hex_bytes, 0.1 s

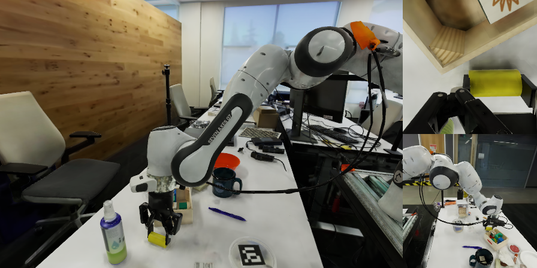R -124 504 464, -6 98 -17, 92 -1 -39, 61. Camera 523, 0 33 94, 100 -1 0

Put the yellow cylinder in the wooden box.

7F083573A800800800C31
